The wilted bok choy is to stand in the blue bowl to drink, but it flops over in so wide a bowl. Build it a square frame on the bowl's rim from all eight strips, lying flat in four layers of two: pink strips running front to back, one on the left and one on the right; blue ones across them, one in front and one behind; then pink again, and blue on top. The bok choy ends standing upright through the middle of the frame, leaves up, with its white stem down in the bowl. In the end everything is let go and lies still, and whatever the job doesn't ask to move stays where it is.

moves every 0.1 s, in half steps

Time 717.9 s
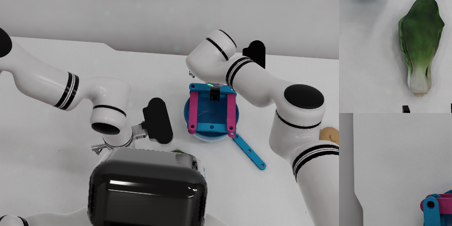C562 R528737390511593535493536407033e546643319 L473741336498600508526508404061e432625334

hold
hold
hold
R504480496500496500500
R505460493500490498500
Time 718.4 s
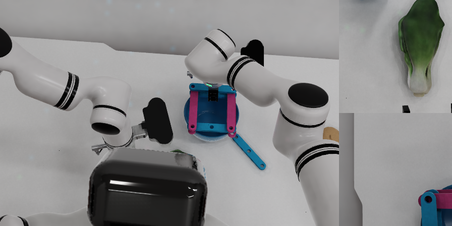C562 R527735389510593535496535407033e550642320 L473741336498600508526508404061e432625334

R525462486499478494500
R536472474497468492500
R541486468495466492500
R539492470497468492500
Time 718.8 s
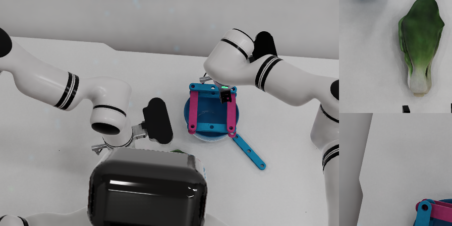C562 R531730385506593535517534407033e562639320 L473741336498600508526508404061e432625334

R535496468497466492500
R533498471495466492500
R532498475495466494500 L517508508492502499500
R528498475497466494500 L534518515483502496500
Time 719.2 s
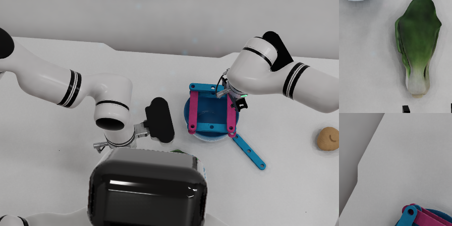C562 R537729377501594534546529416033e574637316 L475742337498600504523504403061e433627333

R530500475497466494500 L545524524481498492500
R528502473495466494500 L544528520477496494500
R528500475495466494500 L536536515484496498500
R524500476497466494500 L533544507490496497500
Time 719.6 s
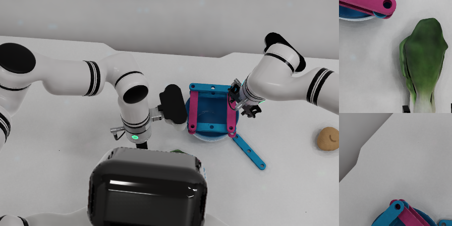C562 R541729372497595531569524432033e582635313 L483748341502600492522491403061e439635331

R524500478497466492500 L520550496494498499500
R524502476495466492500 L510554495
R524504478497466494500 L505552493
R524508476497466494500 L503550494
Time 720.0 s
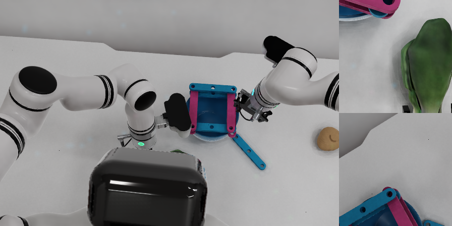C562 R545730367494596527586519453033e587633310 L485758341502599490523490403061e445644327

R524510476495466494500 L501538494
R520510478495466494500 L501528494
R520514480495466494505 L502516498500498500461
R520518480497466492505 L502506500500498500461
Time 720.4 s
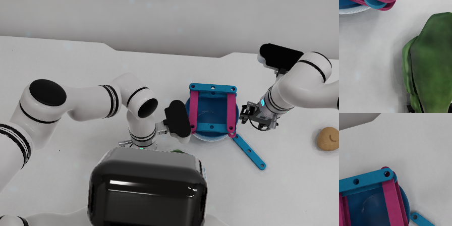C562 R549733362492597522597513479036e591632308 L485763340502599490523490403046e448648324

R520522482497468494500 L502500502500498498473
R516524482495466494500 L500500502500500498481
R517526484495468492500 L500500502500500500481
R511528485495466494500 L500500504500498500481
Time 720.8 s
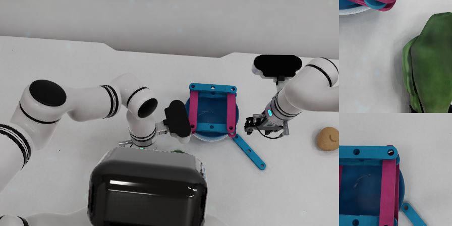C562 R553737359492598518600508505038e591633307 L485763340503599490524489403042e448648324

R507532485495464494500
R507534487495466494500
R505536489495466494500 L500492498
R505538491495466494500 L500484498
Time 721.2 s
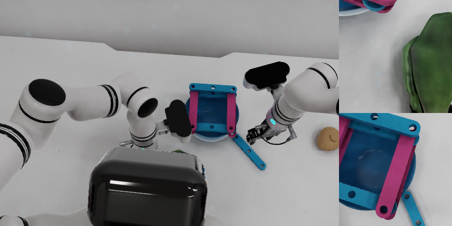C562 R555744356492599512594503533038e589637308 L486762339503599489524489404042e447647325

R503540490495466494500 L496472504
R501538490498470496500 L495466509
R499526494498482498500 L497476506
R501522494498488498500 L497478506
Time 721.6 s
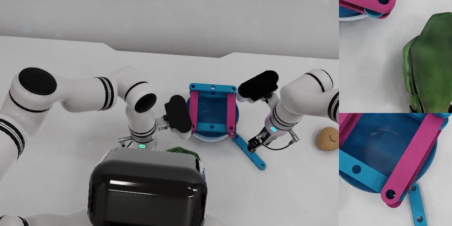C562 R555751355493599509587501550038e586641308 L486757339503599489524489404042e445643327

R502520496498488498500 L496478504
R500518496498490498500 L497480506
R500514496500492498500 L498482504e497478510
R500512496500492498500 L498482504e499478510
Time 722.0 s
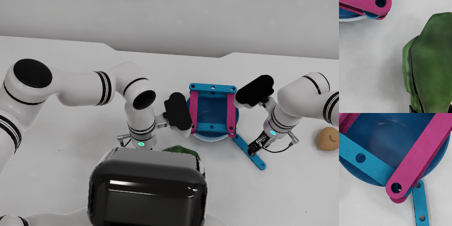C562 R556754354494600508583500557038e584643309 L486753339503599489524489404042e443640329

R502512498500492498500 L499482508
R502514498498492498500 L499484508
R502510498498494498500 L498488504
R500504498 L498494502
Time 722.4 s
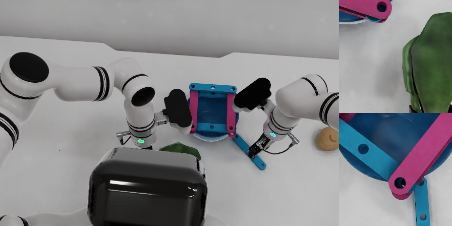C562 R556756354495600507580500560038e583644309 L486751339503599489524489403042e443638330

L498498504
L498498504
L498498504
L500498504
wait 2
